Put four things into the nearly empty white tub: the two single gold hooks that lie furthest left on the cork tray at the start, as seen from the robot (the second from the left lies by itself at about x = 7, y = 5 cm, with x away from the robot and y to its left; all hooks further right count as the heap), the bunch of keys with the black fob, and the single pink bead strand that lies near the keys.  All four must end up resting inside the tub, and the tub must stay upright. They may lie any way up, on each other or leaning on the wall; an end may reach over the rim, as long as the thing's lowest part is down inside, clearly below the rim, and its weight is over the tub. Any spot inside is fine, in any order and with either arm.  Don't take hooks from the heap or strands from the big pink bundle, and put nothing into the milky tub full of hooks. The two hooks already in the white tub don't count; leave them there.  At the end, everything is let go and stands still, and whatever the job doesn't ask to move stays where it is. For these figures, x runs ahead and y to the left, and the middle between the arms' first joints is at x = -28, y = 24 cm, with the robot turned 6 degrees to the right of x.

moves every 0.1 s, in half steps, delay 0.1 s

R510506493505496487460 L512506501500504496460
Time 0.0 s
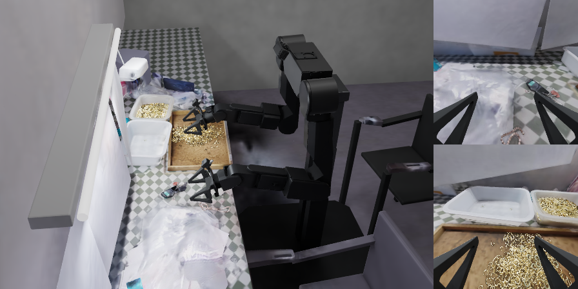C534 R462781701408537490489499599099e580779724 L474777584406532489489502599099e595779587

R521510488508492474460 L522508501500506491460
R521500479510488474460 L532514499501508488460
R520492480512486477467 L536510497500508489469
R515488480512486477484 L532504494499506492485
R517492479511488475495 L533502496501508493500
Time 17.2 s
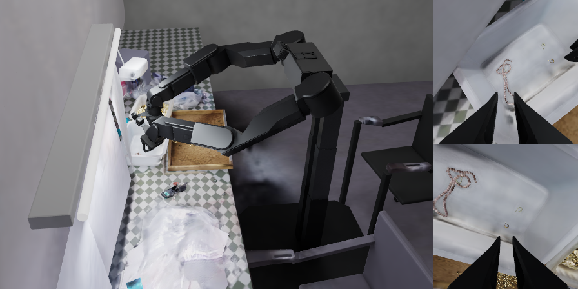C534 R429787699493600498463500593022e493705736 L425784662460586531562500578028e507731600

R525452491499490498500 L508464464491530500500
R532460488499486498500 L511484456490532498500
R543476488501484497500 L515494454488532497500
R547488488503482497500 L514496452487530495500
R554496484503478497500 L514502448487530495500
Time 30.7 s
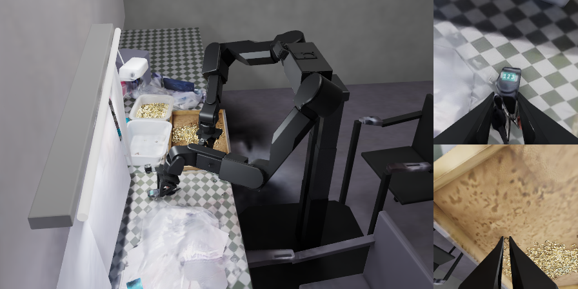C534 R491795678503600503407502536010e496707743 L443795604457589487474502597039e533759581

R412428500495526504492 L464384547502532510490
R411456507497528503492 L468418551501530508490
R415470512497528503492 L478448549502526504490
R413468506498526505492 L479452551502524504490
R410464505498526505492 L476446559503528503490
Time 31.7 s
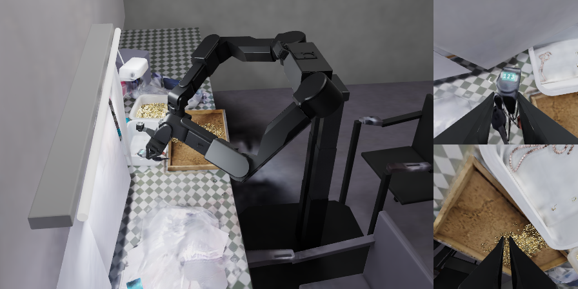C534 R457779682501600501428500569010e494698742 L433768627450586510523502597039e520745579

R426474520496524506492 L471488577503520512490
R426476531495526504492 L471494583503520512490
R446478517495518504492 L480494557504514505490
R451480522494518507492 L481496555504512505490
R452484530494520505492 L470494561503514512490
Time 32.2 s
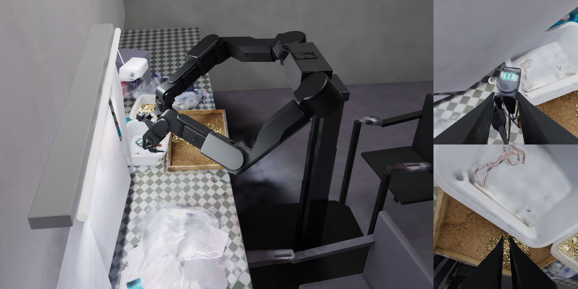C534 R444777688499600501440499580010e494697740 L427767642445581520538503592039e515743586

R444488547494524505492e502490504 L470496579503520512490
R456490535495518504492 L482494563503514507490
R461494539498520505492 L478496554501512508490
R457504546496524506492 L472502561503516512490
R454510553495526504492 L472506569501518513490
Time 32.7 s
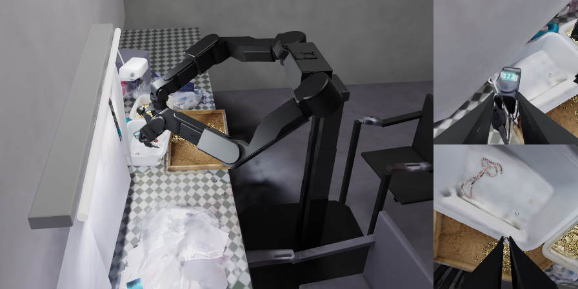C534 R435777694495600498451499587010e494697740 L422768655440574530550506586039e512740592

R466534546496520502492 L478526564502514510490
R476556530496514502492 L483548545501508506490e482478539
R485562520497510499492 L485564526498504501490e487480534
R490534502497506499492 L490540511
R489520494 L490524507
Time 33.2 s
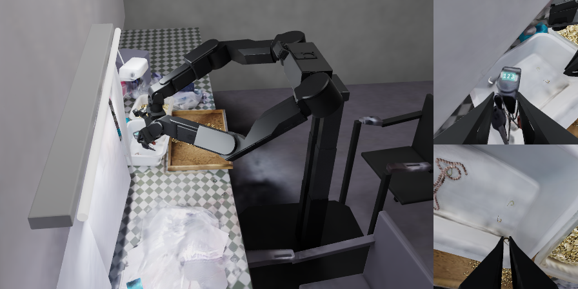C534 R430788704494600499462499592010e494703739 L419778666438569538558508581039e509737600

R489520496 L491516509
R490528498 L493524510
R497528497498504501492 L496524511500500500490
R494520496e501522493 L498520510
R494512496 L500516509
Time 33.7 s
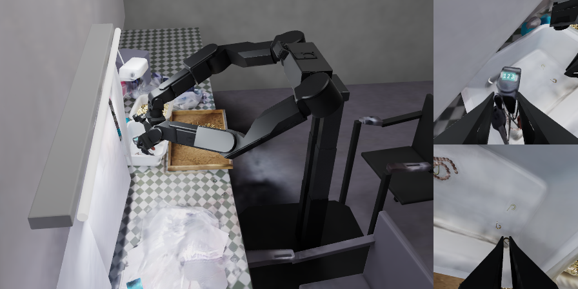C534 R429794704493600499463499593010e493707736 L418784667437568538558509581039e509737603

R493510494496504500492 L500516509
R492508492 L500516511
R490506493 L500518511500502500490
R492508492 L501516513e492486512
R495504494 L501512508e491486510
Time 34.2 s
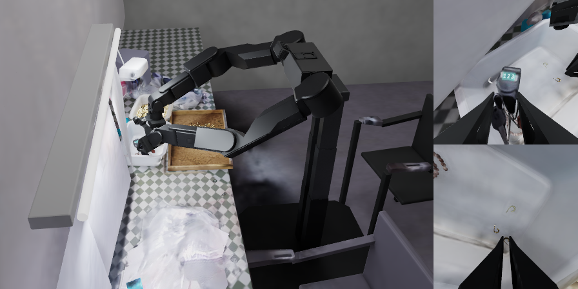C534 R429797704493600499463499593010e493709734 L418788667437567539559509581039e509736604

R495498494 L495500504
R492496492 L487486501
R492494492 L488484503
R492494492 L491486504
R494494492 L492486506
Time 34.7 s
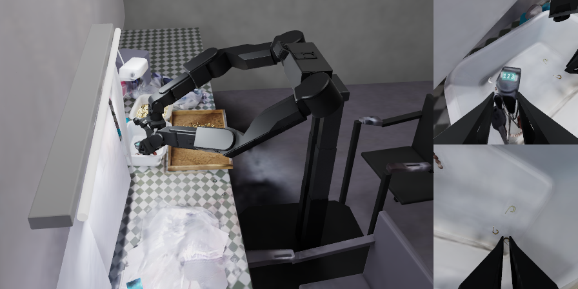C534 R429798705494600499464499593010e493710734 L419790667438568538559509580039e509736605

R495496494 L494488507
R497498497 L497492508
L500498504
hold
hold
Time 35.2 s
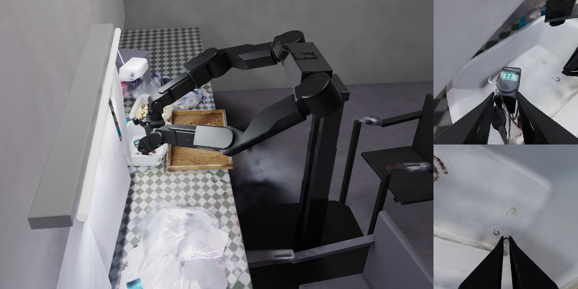C534 R428798704493600498464499593010e493710734 L418789668438568538559509580039e508735605

hold
R499500498498502501514 L499500498500498500514
R499498498498502501514 L499500498500500500514
R502500499500500500512 L501500502500500500513
hold
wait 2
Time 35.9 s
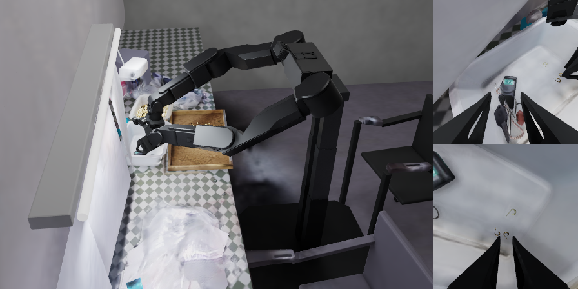C534 R428797704492600497464500593022e493710734 L418789668437568538559509580051e508734605

hold
R502470504 L503494501
R503440501 L503484501
R497436499 L501482502
R494418505 L502456499
R507412506 L503438488
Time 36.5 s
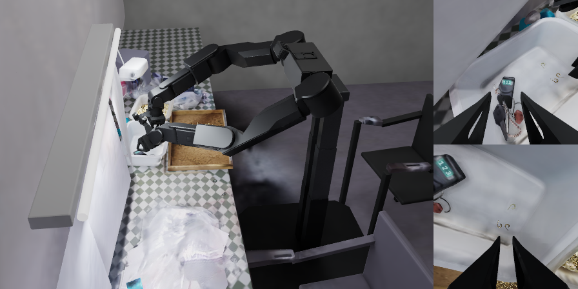C534 R429790704494600498465499594022e494706738 L418787669438569537559510580051e508735604

R521404508 L510416469504502505500
R523400512 L524414456504502505500
R517438503e519476542 L518442466504500505500
R505472496e510496517 L513482490506502504500
R498492495 L515510509
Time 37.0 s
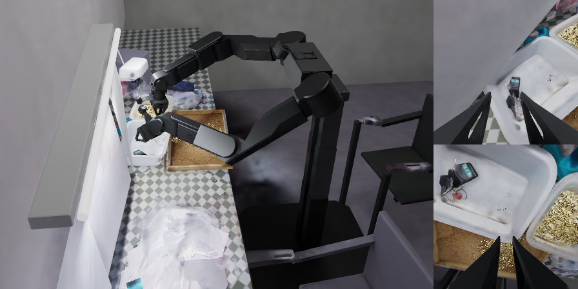C534 R433772707493600497465500594022e498696748 L419770661436567536558511581051e509735593

R503504497 L513516505
L512512503
L511510504
L510510502
L504504500
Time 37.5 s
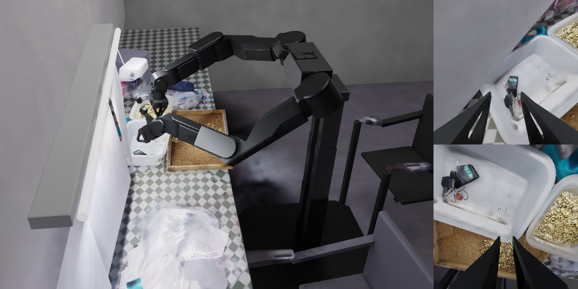C534 R433772707492600497465500594022e498697749 L421772662437568537558510581051e510736593

hold
hold
hold
hold
hold
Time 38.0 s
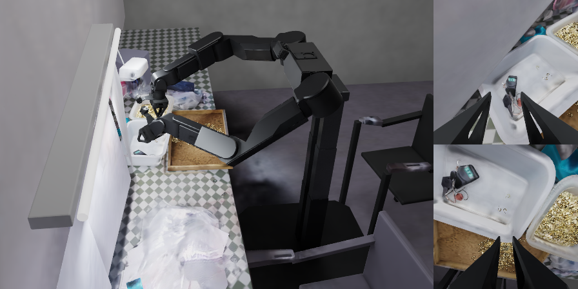C534 R433772706492600497465500594022e498697749 L421772663437567538559510580051e510737593

hold
hold
hold
hold
hold
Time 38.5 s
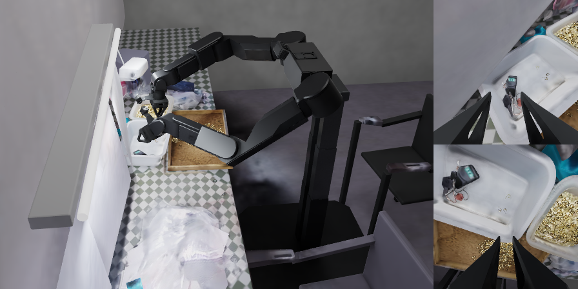C534 R433772706492600497465500594022e498697749 L421772663437567538559510580051e510737593

hold
hold
hold
hold
hold
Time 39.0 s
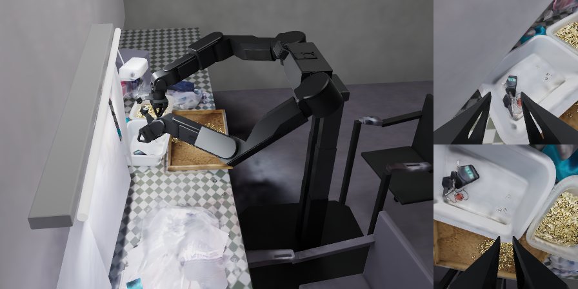C534 R433772706492600497465500594022e498697749 L421772663437567538559510581051e510737593

done
